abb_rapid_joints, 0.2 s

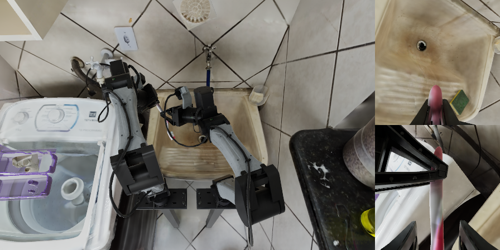R joints 19 63 43 -9 -44 16, 265 91 -104, 36 86 -35, 65 -50 -56, 38. L joints 18 79 81 -70 30 -11, 306 135 -88, 47 -37 -80, 25 -82 52, 10. Camera -186 -6 511, 54 2 -84, 0 -100 -3
T_ROB_R: MoveAbsJ [18.8,63.2,42.7,-8.9,-44.3,15.6], vmax, fine, tool0;
T_ROB_R: g_MoveTo 38.3;
T_ROB_L: MoveAbsJ [18.0,78.6,81.2,-70.0,30.0,-10.7], vmax, fine, tool0;
T_ROB_L: g_MoveTo 10.0;

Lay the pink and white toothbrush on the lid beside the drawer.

T_ROB_R: MoveAbsJ [15.5,61.2,43.4,-13.6,-47.2,13.0], vmax, fine, tool0;
T_ROB_R: g_MoveTo 39.3;
T_ROB_L: MoveAbsJ [18.5,78.3,80.7,-69.9,29.9,-12.2], vmax, fine, tool0;
T_ROB_L: g_MoveTo 0.0;
